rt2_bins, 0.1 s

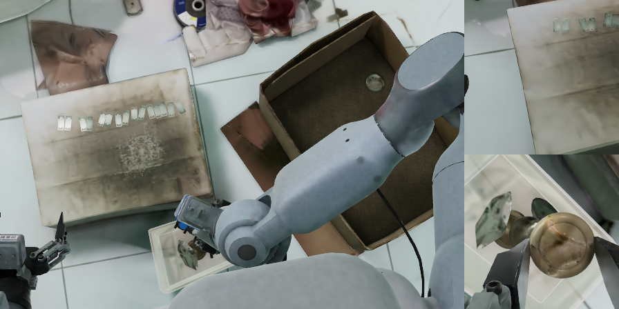R 211 49 117, 16 21 -97, 81 -59 1, 39. L 274 326 260, 81 -15 -56, -19 -98 0, 101. Camera 103 22 1440, 17 -3 -98, -19 -98 0

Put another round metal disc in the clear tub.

0 120 140 116 128 129 128 185 128 128 128 128 128 128 0
